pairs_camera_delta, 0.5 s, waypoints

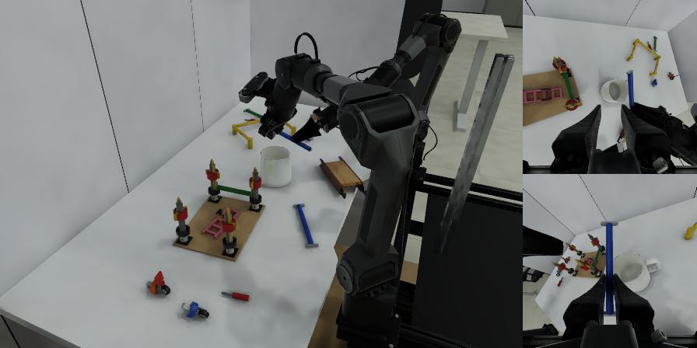R 96 -98 1057, -85 52 10, 7 -7 99, 11. L 31 -111 963, -16 43 89, 57 -70 44, 33. Camera 643, 0 -84 -55

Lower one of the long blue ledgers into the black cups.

R: position x=-20 y=+17 z=-29 rotation rx=-5.6 ry=+2.4 rz=+7.8 grip=-11 | L: position x=+1 y=-16 z=+5 rotation rx=-2.4 ry=-0.4 rz=+4.8 grip=-1
